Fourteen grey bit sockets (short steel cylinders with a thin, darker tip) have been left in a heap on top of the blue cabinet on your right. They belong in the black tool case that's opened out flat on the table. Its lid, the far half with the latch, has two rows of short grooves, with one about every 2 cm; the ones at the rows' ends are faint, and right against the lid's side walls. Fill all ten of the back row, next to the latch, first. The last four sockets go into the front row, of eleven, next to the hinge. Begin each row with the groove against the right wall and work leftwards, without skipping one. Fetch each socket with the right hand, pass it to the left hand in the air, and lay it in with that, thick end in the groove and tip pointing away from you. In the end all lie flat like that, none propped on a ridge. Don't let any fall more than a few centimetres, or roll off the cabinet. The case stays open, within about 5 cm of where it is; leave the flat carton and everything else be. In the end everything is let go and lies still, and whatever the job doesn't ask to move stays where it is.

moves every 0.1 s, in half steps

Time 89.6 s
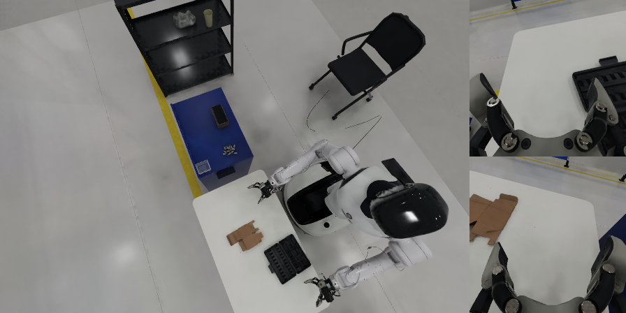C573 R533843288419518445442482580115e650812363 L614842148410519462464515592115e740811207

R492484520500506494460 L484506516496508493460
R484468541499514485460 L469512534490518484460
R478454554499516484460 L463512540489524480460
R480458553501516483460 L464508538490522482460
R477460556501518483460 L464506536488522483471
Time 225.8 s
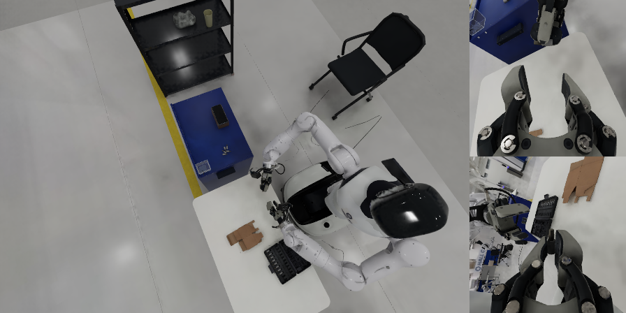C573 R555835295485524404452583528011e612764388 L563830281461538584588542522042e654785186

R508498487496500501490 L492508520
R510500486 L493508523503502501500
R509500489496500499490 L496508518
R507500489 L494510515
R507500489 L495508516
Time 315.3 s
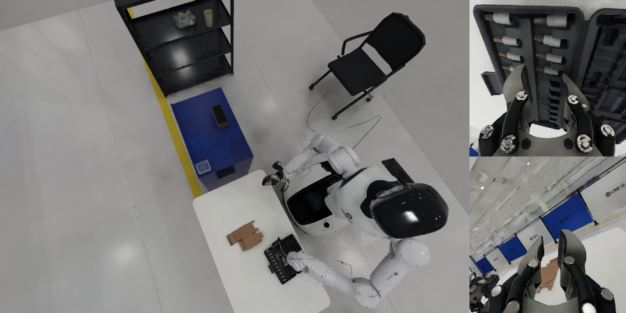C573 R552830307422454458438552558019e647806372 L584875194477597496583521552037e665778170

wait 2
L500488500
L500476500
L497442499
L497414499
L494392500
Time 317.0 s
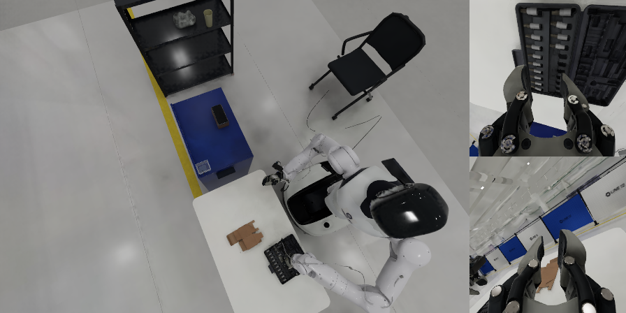C573 R552830307422454458438552558019e647806372 L584852195477597496583521552037e668770164

hold
hold
hold
hold
hold
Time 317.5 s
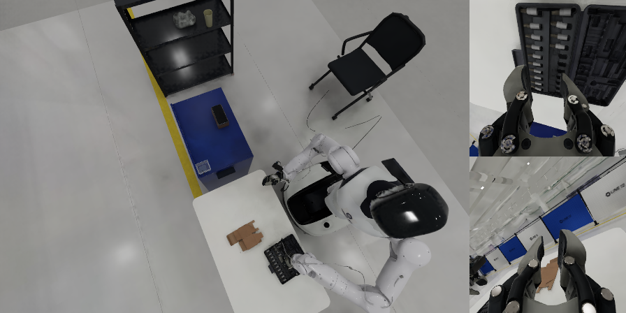C573 R552830307422454458438552558019e647806372 L584852195477597496583521552037e668770164

done
